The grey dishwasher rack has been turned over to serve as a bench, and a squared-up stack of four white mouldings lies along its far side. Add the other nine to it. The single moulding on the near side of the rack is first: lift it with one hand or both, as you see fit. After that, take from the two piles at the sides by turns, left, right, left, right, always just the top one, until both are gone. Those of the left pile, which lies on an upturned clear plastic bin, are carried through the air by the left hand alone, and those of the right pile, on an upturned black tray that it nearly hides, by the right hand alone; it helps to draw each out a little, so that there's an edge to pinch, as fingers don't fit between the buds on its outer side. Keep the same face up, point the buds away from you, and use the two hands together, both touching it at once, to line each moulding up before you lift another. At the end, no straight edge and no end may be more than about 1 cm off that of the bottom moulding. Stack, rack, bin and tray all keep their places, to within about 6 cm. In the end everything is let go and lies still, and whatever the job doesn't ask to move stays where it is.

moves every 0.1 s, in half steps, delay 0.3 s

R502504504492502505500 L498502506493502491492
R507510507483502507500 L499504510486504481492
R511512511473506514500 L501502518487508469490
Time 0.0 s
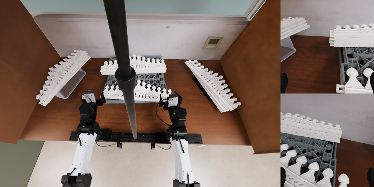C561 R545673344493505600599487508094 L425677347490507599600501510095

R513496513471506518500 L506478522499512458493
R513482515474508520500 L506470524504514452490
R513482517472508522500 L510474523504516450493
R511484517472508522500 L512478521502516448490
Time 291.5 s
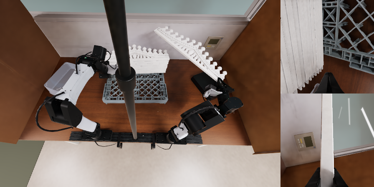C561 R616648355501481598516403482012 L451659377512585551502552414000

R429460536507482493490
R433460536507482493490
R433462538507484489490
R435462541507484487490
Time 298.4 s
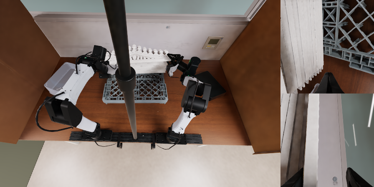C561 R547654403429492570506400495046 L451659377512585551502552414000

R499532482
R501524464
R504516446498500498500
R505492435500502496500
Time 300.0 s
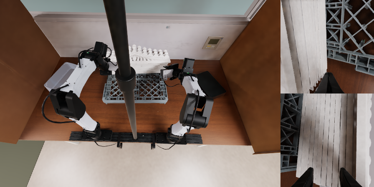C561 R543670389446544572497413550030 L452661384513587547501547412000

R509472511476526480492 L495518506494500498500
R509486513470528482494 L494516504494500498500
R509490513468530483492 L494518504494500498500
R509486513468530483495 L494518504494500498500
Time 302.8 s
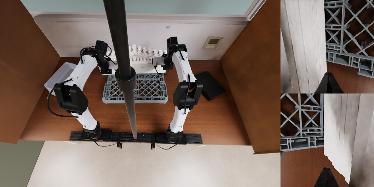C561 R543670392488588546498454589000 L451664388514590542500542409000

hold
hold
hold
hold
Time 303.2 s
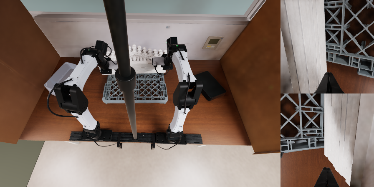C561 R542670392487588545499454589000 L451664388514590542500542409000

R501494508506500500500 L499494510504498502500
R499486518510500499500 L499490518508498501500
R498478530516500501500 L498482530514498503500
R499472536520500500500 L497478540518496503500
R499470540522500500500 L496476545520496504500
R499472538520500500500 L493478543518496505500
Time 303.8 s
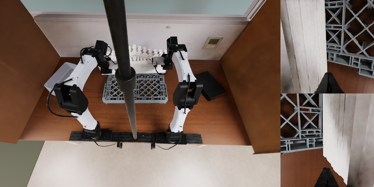C561 R542669394487587547499452588000 L451664388515589543500544410000

R500476528516500501500 L495486533512496505500
R500480524514500499500 L494488531510496505500
R500482522512500499500 L494488531512496505500
R502482522512500499500 L495484533514496503500
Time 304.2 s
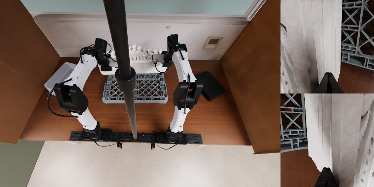C561 R542666399486582555499444583000 L451660393514585551501552414000

R502484520512502499500 L494484527512496503500
R501488514508500499500 L496486526510496503500
R503492508 L494486529512496503500
R502494506 L494484531512496505500
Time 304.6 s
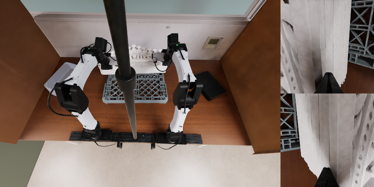C561 R542664402486579559499440580000 L451659396513582555502555417000

R500496506 L494486525510496503500
R500496506 L496488520508496503500
R502496504 L495492516508498503500
R502496504 L497492516506498503500
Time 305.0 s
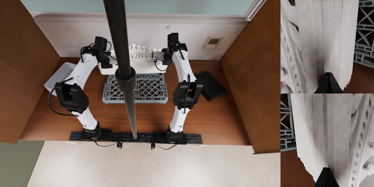C561 R542663403486578561499439579000 L451658398513581558502558419000

R500498504 L497494512506498503500
R500498502 L497496512504498504500
L497496510
L498500506
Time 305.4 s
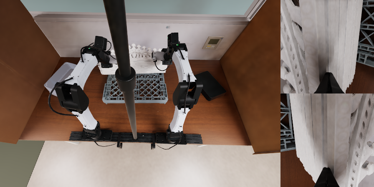C561 R542663403486578561499438579000 L451657399512580559502560420000

hold
hold
hold
hold
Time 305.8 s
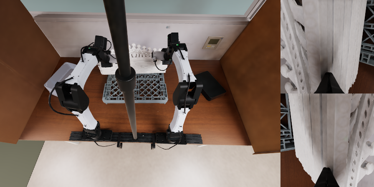C561 R542663404486578562499438578000 L451656401511579561502561421000

R503500484 L503502484
R503500468 L503502468
R503502438500500500522 L503502438500500500522
R505494409500500500522 L503498409500500498522
R503480419504500500513 L505484419502500498514
R504476421506500500526 L508480421504500496526
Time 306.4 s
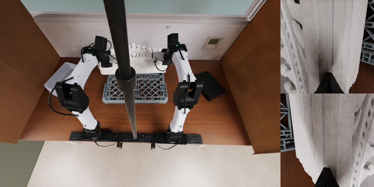C561 R542664403486578561499438579004 L450658400510579560502561420004

R504490421502500500526 L507494419500498496526
R503500419498502498511 L505504417498498496512
R503498434 L504500429
R505498441500502500513 L501502436498496496513
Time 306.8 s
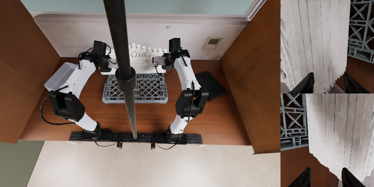C561 R542663391486577562499437578042 L451656389510578562500562421041

R504502448500502500513 L501506442496496496513
R504502454500502500506 L502510446496498496507
R505500459 L502510454496498496500
R505500463 L500510456496498496500
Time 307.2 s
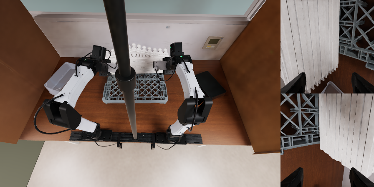C561 R542662383486577562499437578057 L451655381510577563501563422056

R503502464 L501508458496498496500
R503504464 L500508456496498496500
R503504464 L502508456496498496500
R503504468 L501510462494498497500
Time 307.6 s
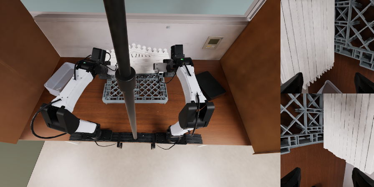C561 R543662379486577563499437577060 L451655377510577563501563422059

R504504474 L500510470494498497500
R502506478 L500512474
R502506478 L500510476
R502506480 L500510476
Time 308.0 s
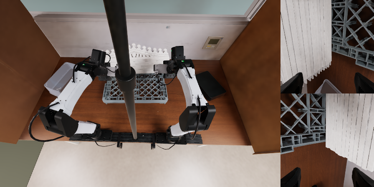C561 R543661377486576563499436577060 L451655374511577563501563422059

R503502484 L500510476
R503502490 L503506482
R502504494 L503504488
R500504498 L502504494
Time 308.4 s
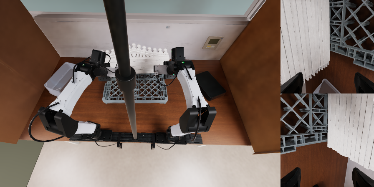C561 R543662375486576563499436577060 L451656373510578562502562421059

L500504496
hold
hold
hold
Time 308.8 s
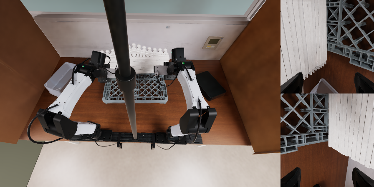C561 R543662374486576563500436577060 L451656371510578561503561421059

hold
hold
hold
hold
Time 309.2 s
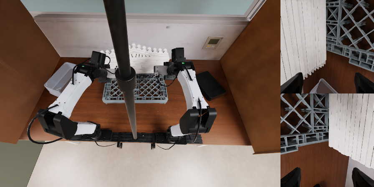C561 R543662374486577563500437577060 L451656371510578561503561421059

hold
hold
hold
hold
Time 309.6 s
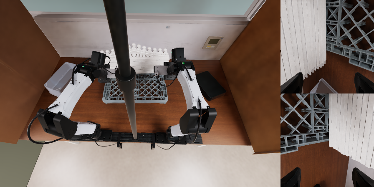C561 R543662374486577563500437577060 L451656371510578561503561421059

hold
hold
hold
hold
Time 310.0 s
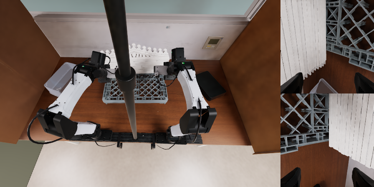C561 R543662374486577563500437577060 L451656371510578561503561421059

done
